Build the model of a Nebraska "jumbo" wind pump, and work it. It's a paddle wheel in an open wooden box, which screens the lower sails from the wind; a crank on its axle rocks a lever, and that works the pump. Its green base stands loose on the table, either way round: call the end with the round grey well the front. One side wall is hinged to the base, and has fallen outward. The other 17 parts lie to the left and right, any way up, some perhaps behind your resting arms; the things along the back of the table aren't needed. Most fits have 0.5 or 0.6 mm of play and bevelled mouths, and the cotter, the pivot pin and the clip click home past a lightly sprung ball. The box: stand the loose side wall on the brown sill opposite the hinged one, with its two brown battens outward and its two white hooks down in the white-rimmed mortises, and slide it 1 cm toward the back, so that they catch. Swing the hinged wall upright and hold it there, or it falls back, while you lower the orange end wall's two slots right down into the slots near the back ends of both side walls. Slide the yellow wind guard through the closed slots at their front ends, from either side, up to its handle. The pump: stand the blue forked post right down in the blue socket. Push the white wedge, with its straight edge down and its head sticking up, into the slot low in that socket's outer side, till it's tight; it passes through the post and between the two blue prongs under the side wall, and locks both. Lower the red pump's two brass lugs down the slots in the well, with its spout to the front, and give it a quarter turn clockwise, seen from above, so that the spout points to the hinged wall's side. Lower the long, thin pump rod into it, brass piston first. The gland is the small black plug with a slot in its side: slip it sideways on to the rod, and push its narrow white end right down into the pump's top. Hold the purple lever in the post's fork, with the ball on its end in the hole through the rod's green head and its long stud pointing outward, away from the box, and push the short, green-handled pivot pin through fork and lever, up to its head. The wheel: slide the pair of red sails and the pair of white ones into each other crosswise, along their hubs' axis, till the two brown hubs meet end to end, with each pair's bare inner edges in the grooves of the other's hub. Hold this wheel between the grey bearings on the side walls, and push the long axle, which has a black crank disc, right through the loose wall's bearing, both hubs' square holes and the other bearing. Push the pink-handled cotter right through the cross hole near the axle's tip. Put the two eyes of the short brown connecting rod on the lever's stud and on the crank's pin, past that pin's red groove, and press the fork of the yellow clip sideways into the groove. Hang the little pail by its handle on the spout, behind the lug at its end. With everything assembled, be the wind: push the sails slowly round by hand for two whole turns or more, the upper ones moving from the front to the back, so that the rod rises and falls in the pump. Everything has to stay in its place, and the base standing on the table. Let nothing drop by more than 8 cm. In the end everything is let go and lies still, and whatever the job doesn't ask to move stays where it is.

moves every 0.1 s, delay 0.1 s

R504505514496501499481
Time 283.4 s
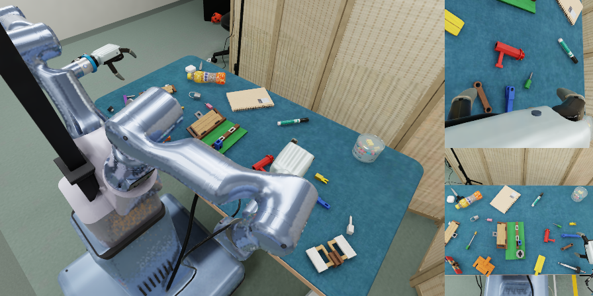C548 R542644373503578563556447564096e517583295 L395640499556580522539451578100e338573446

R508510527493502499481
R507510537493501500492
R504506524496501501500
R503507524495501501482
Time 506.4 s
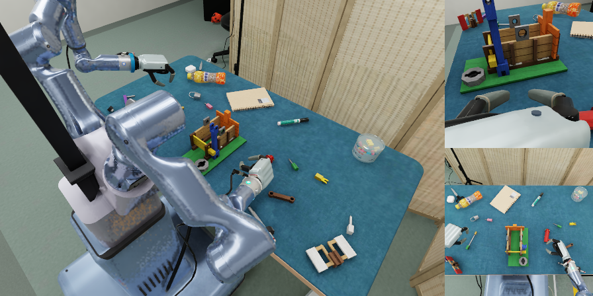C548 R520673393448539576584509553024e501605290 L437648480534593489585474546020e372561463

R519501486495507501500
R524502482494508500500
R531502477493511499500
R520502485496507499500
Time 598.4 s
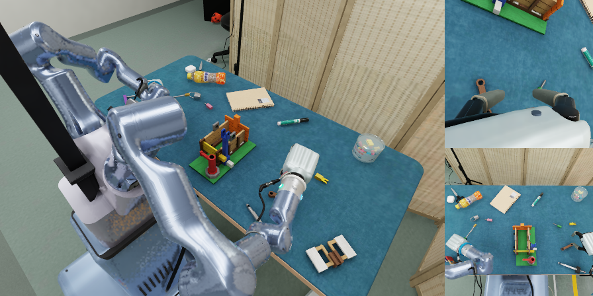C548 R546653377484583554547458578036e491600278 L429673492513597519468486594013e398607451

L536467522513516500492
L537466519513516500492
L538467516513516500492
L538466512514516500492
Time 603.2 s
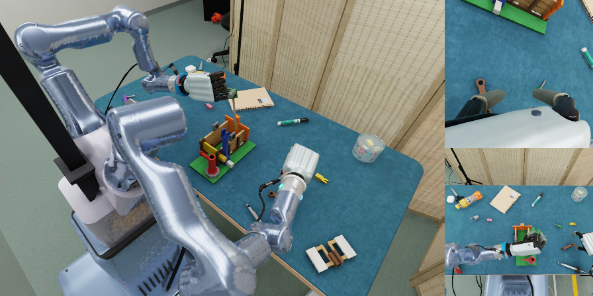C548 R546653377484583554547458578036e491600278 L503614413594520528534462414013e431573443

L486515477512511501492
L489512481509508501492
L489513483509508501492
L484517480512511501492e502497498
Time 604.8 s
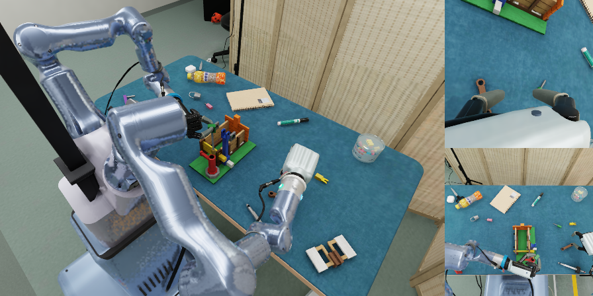C548 R546653377484583554547458578036e491600278 L487634397599516501501498400013e434576439

L497508499
L498505499501501500492
L498503500
hold
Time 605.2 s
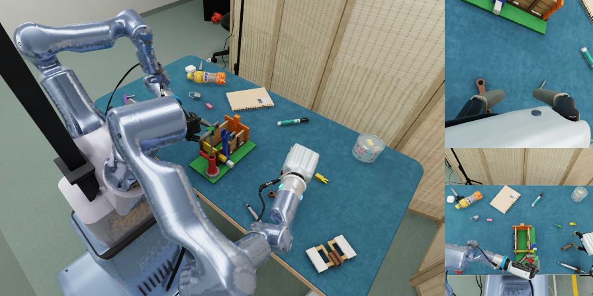C548 R546653377484583554547458578036e491600278 L486636396599516500500499400013e434577439

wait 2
L500500500499500501492
L501499501497500501492
L501498501496500500492
L500498501495501500492
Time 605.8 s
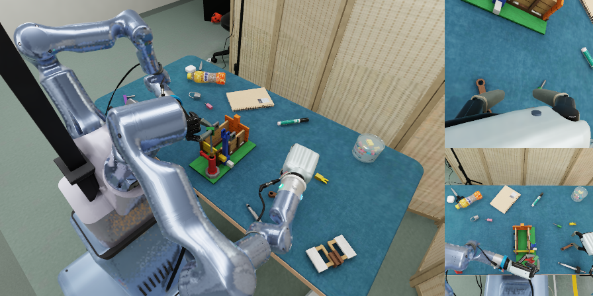C548 R546653377484583554547458578036e491600278 L487635397599517499500496400013e433578439

L500499500497501501492
hold
hold
hold
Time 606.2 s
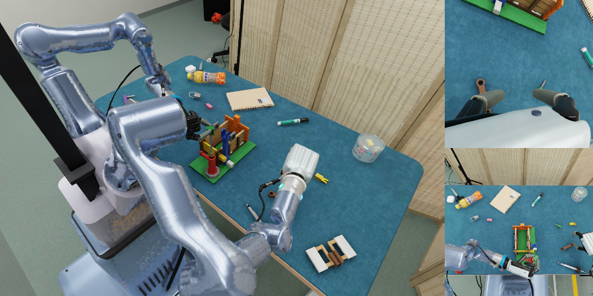C548 R546653377484583554547458578036e491600278 L486635397598518498499493400013e433579440

hold
L501498500499500500492
L501498500
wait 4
L500502500
L500505500
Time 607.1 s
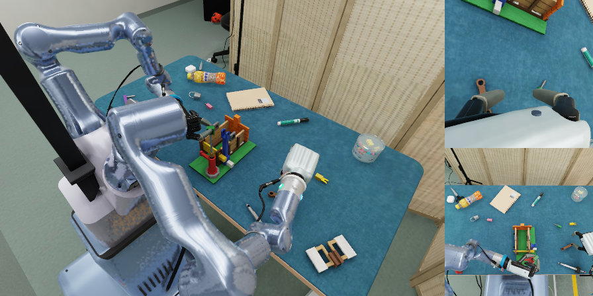C548 R546653377484583554547458578037e491600278 L487635397598517498499493400013e433580440

L499507500500499499492
L499508500
L499506500
L500503500
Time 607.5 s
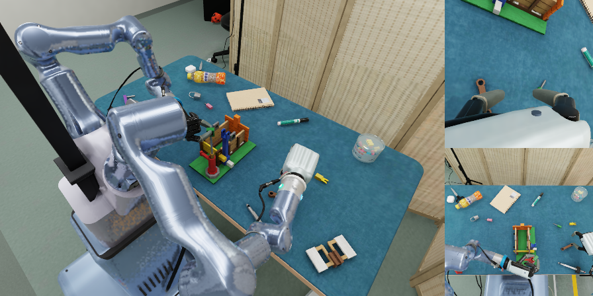C548 R546653377484583554547458578037e491600278 L487637397599516498500493400013e432582440

L500503500
L500503500
L499503500
L499503500
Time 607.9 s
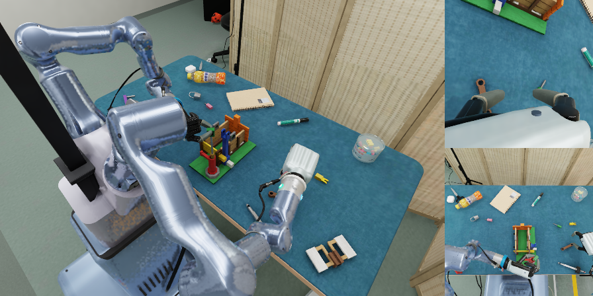C548 R546653377484583554547458578037e491600278 L487637397599516499500492400013e432582440

L499502500
L499502500
L499502500
L500502500
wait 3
L499500500
L499499500
L499498500
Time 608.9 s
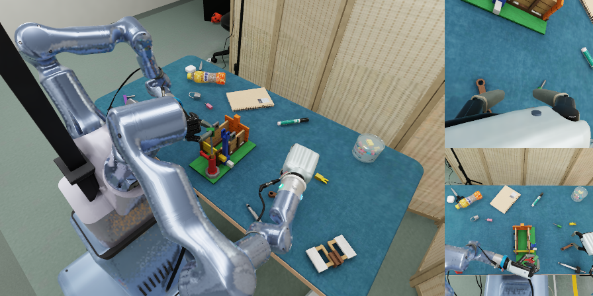C548 R546653377484583554547458578037e491600278 L486638397598518499500493400013e432582440

L500492499
L500491499
L500492499
L500494499
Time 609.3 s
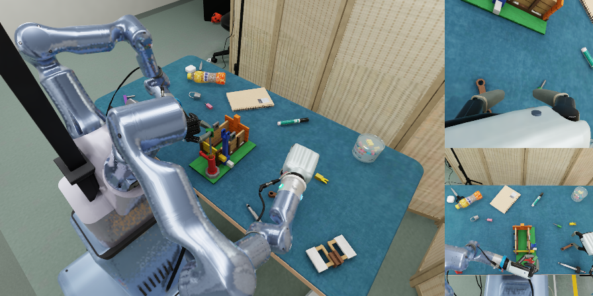C548 R546653377484583554547458578037e491600278 L486637397598518499501494400013e432581440

L501496499
L501498499
L501500499
hold
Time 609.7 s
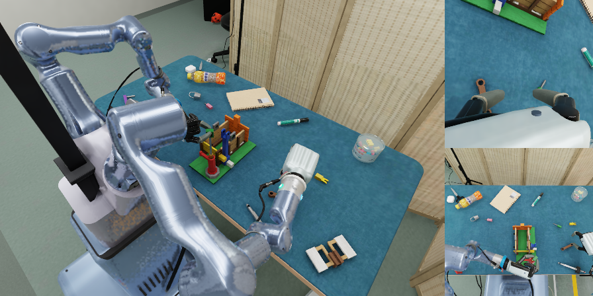C548 R546653377484583554547458578037e491600278 L486638397598518499500494400013e432582440

L501496500
L501495500
L501495500
L501495500
L501494500
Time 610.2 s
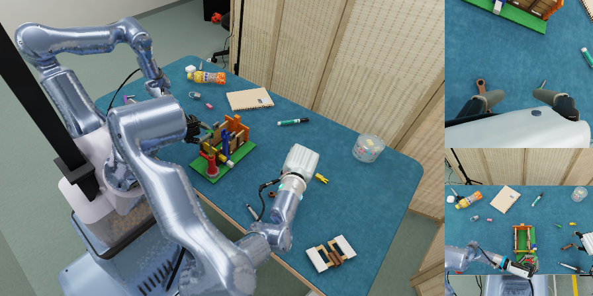C548 R546653377484583554547458578037e491600278 L486638397598517499500493400013e432583440

L501496500
L501497500
L501498500
L501498500
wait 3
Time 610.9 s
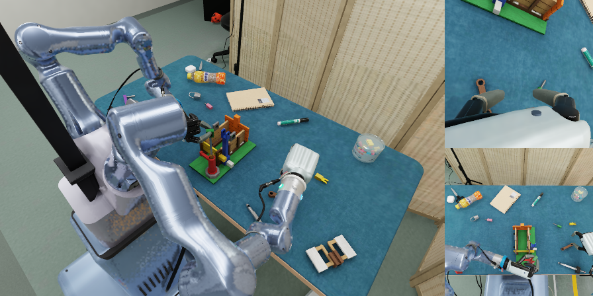C548 R546653377484583554547458578037e491600278 L486638397599516499500493400013e431584440

hold
L500507500
L500515499
L499521499
L499522499
L499522500
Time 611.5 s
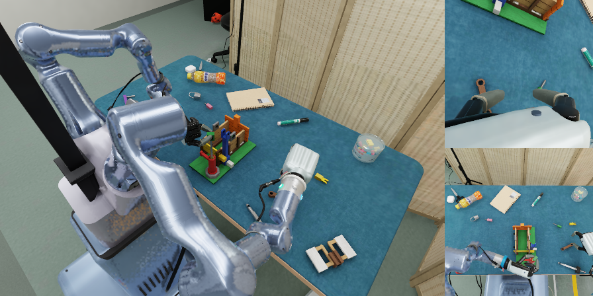C548 R546653377484583554547458578037e491600278 L487644397599516498500492400013e430589439

L499521499
L499515500
L499513500
L499512500
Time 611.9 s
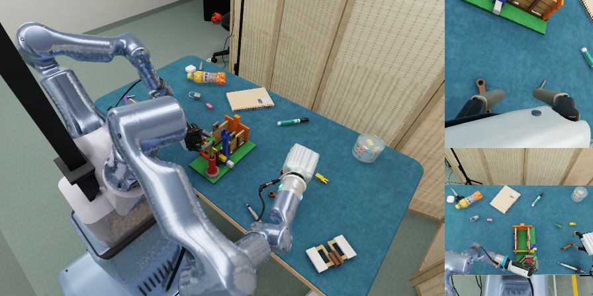C548 R546653377484583554547458578037e491600278 L487648397599516498500492400013e428595439

L499512500
L499511500
L499510500
L499509500
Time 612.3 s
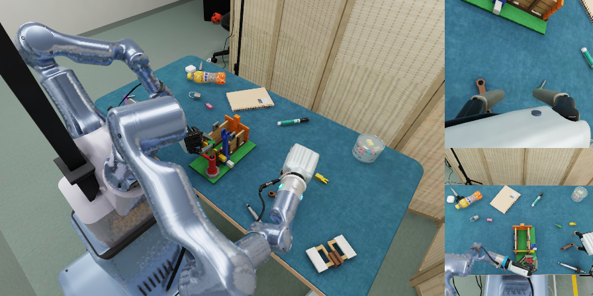C548 R546653377484583554547458578037e491600278 L487652397599516498500492400013e426599438

L499510500
L498508499
L498505499e495502504
L499503500e496500504
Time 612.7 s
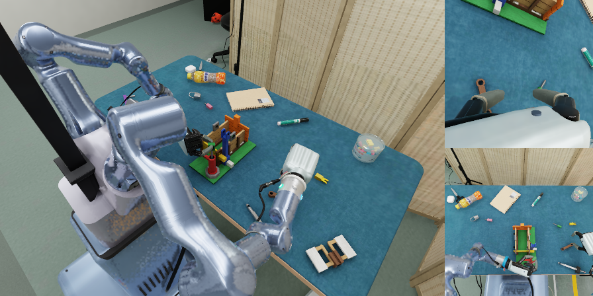C548 R546653377484583554547458578037e491600278 L487653397599516499500492400013e425600438

L499503500
L499503500
L498502500
L499502500
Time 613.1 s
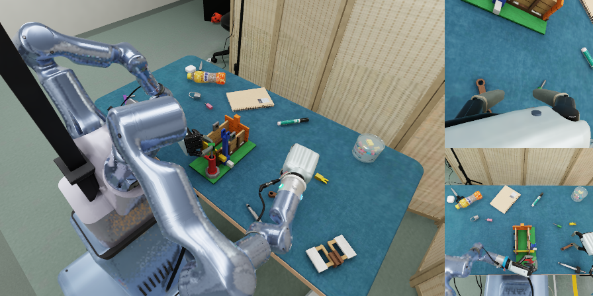C548 R546653377484583554547458578037e491600278 L487654397599516499500493400013e424600439

hold
hold
L499501499500500501520
L499500499500500501520
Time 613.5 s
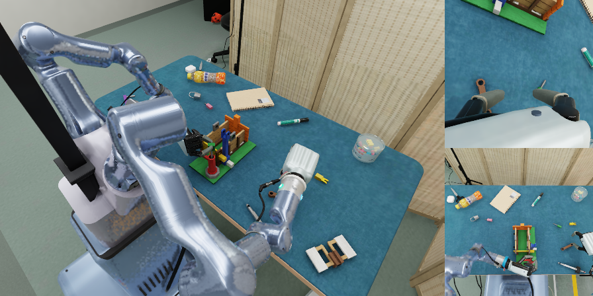C548 R546653377484583554547458578037e491600278 L487654397599517499500493400013e424600439

L500500500500501500513
L502499501
hold
hold
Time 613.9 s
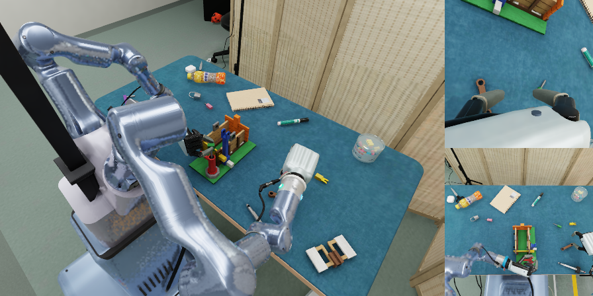C548 R546653377484583554547458578037e491600278 L487654397599517498499493400023e424600439

hold
L494499501
L490498501
L488498501
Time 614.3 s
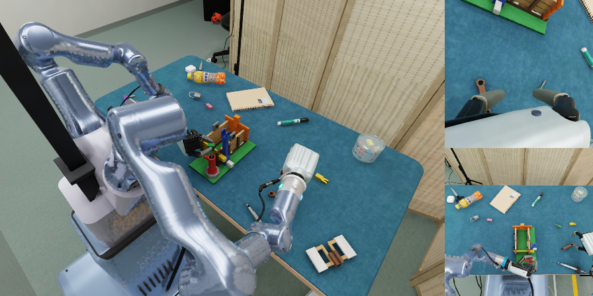C548 R546653377484583554547458578037e491600278 L484654397599516498499493400023e424600439

L494498501
L495499500
L494498500
L492498500
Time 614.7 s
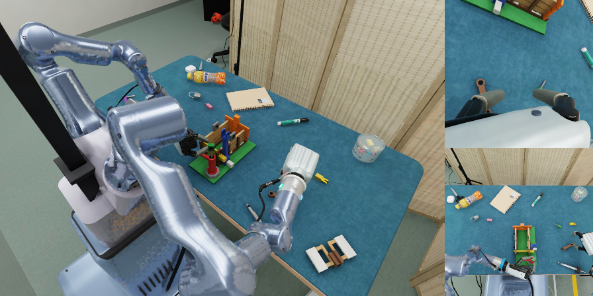C548 R546653377484583554547458578037e491600278 L481653397599517498500493400023e424598441

L493498501
L493498501
L496499500
Le496498505
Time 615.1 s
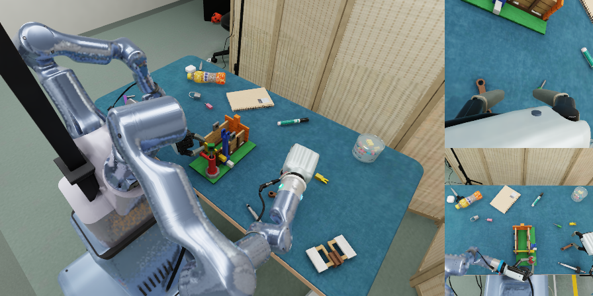C548 R546653377484583554547458578037e491600278 L479653397599517498499493400023e424598441

Le496499504
L500500502
hold
hold
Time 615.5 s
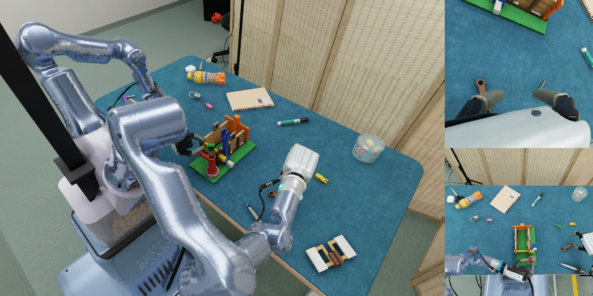C548 R546653377484583554547458578037e491600278 L479652397598518499501492400023e423594444

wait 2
L498489509498495504500
L496479517497491508500
L495482525495489511505
L494491529494487513505
L490498531494486513505
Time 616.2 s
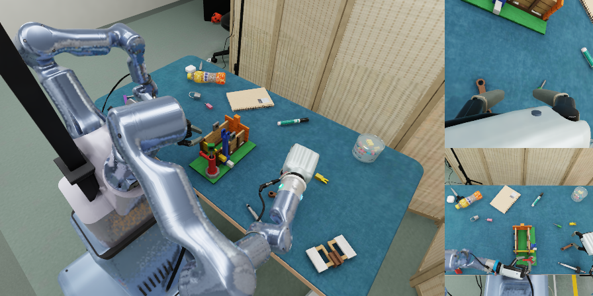C548 R546653377484583554547458578037e491600278 L476647405594532510515486402025e422587448

L487501532493486513500
L484505532492486512500
L483505533492486511500
L481506532492486512505
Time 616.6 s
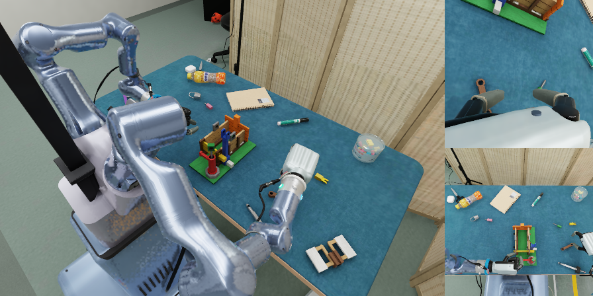C548 R546653377484583554547458578037e491600278 L470649417584550523537480409026e417583453

L481506532492486511505
L488504520495491506500
L487505520495491506500
L482506523492489508500
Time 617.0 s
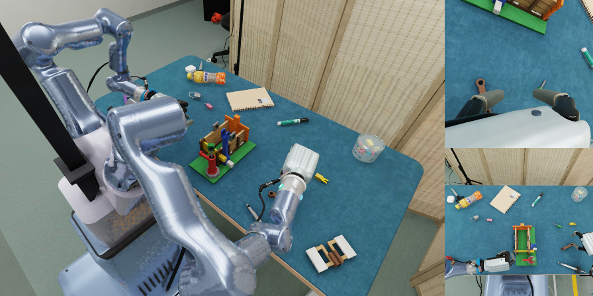C548 R546653377484583554547458578037e491600278 L463651428571563530554476419028e411581457

L486505520495491506500
L485505519495491506505
L480507523492488507505
L483505520494491505500
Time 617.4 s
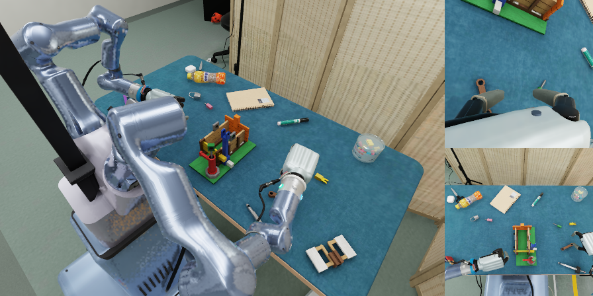C548 R546653377484583554547458578037e491600278 L457653435562572532566475429029e407580459

L482505519494491505500
L478506522492489507500
L482506519494490506500
L482505519494490504505
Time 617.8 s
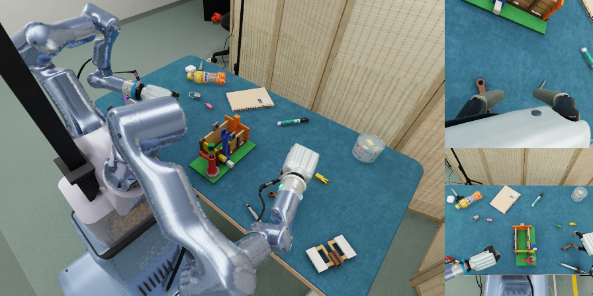C548 R546653377484583554547458578037e491600278 L449655443551580532578474443030e400580462

L477506521492488505505
L481506518495491505500
L480505517494491504500
L475506520491488505500
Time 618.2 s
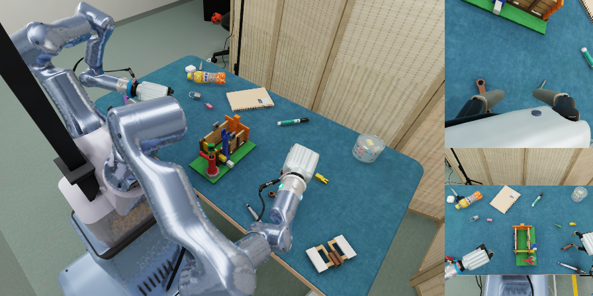C548 R546653377484583554547458578037e491600278 L441658449541587529587474457031e394580463

L479506518494490504500
L479505517494490504505
L475506519491488504505
L479505518495490503500
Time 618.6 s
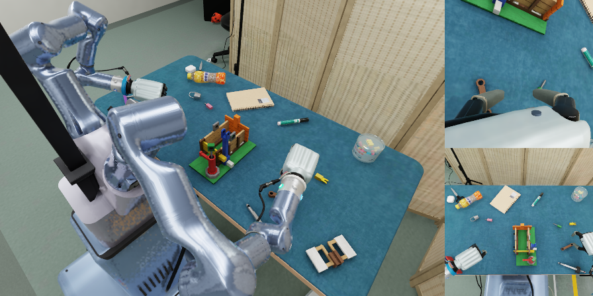C548 R546653377484583554547458578037e491600278 L433660455532592524593475473033e389580464

L478505517495490503500
L473506517491488504500
L477505516494490503500
L477504516495490503505
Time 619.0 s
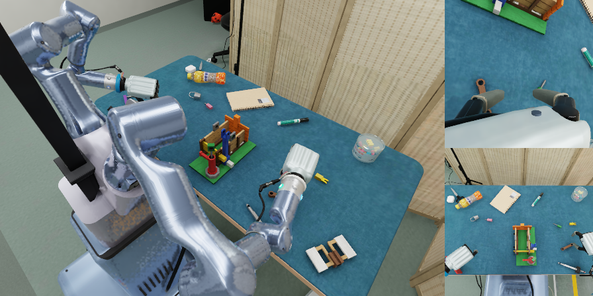C548 R546653377484583554547458578037e491600278 L423662462525595518597477490034e382580464

L473505517492488503505
L477504515494490502500
L476505515494490502500
L472506516492487502500
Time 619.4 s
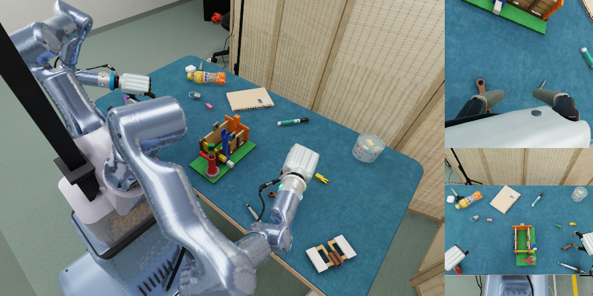C548 R546653377484583554547458578037e491600278 L415663466521597511598479505035e377579464

L477504515495490502500
L477504513494490502500
L472505515492487502500
L476504513495489502500
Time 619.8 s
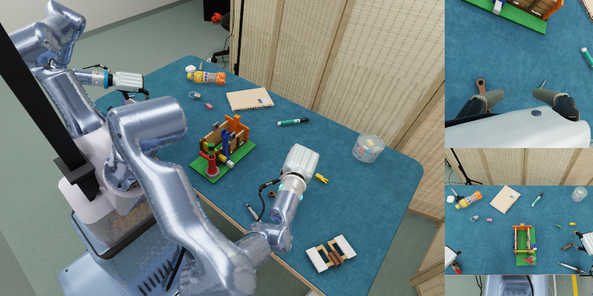C548 R546653377484583554547458578037e491600278 L403665473516599503595483526035e371579463

L476504513495489501500
L472504514492486500500
L476504513495490501500
L476504512496490501500
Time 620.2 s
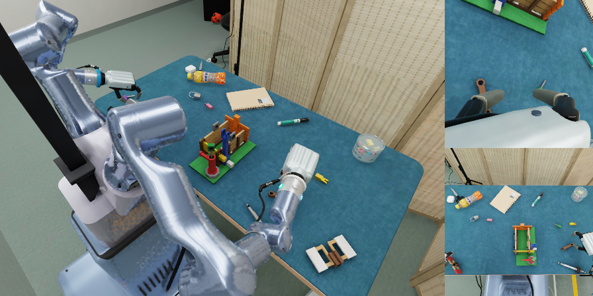C548 R546653377484583554547458578037e491600278 L394667477516599496590487542035e366579461

L472504513493486500500
L476504511495489501500
L476503511496489500500
L472504513493486499500
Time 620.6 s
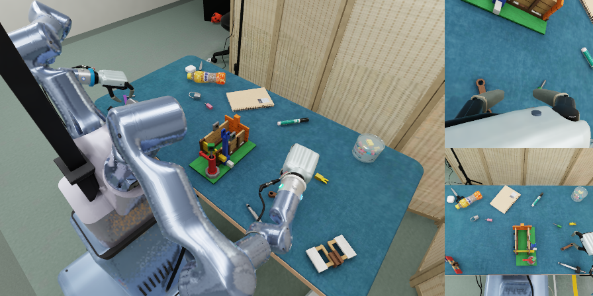C548 R546653377484583554547458578037e491600278 L385668482519598490581491558035e361579460

L476504510495489501500
L477504510496489500500
L472504512494485498500
L476505510496489500500
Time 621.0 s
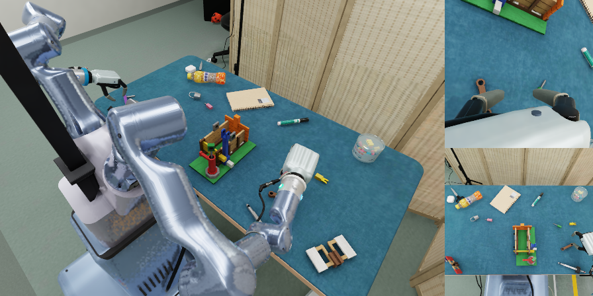C548 R546653377484583554547458578037e491600278 L374670486522597486569495572035e357579458

L478505508497490500500
L478506509496488498500
L476508508496489499500
L484510505497492499500
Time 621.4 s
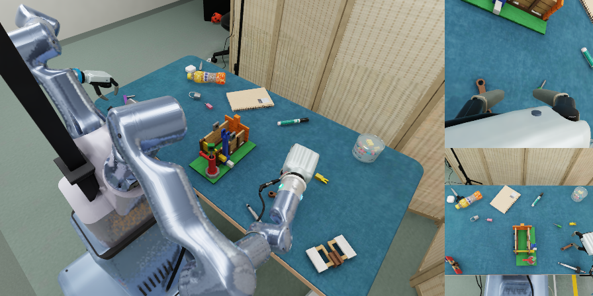C548 R546653377484583554547458578037e491600278 L367671489526595484559498581035e354581456

L488511504498494500500
L491511503498495500500
L493509502498496499500
L494507502499497499500
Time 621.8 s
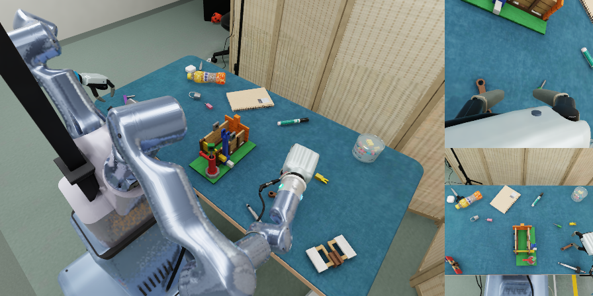C548 R546653377484583554547458578037e491600278 L363675490528595483552499585035e352583455

L494507501499497500500
L495507501499497500500
L496506501499497499500
L495506502499497499500
